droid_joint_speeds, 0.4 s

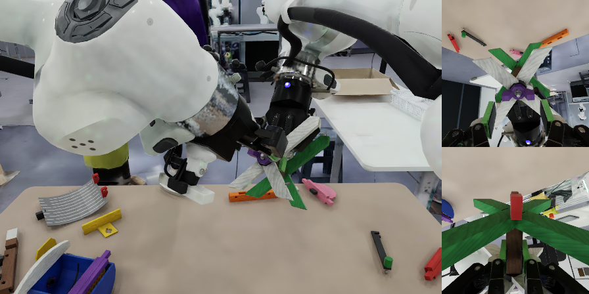R joints 44 25 -35 -74 39 61 48, 457 -110 266, -61 26 -75, -48 -87 9, 21. L joints -70 -19 16 -131 44 154 130, 388 -67 331, 61 -41 -67, 56 83 -1, 62. Camera -90 -28 567, 90 3 -44, 3 -100 -2

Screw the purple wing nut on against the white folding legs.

[0.07, -0.06, 0.04, -0.10, -0.15, 0.05, -0.35, 1.00, 0.11, -0.27, -0.11, -0.06, 0.04, -0.29, -0.12, 0.30]
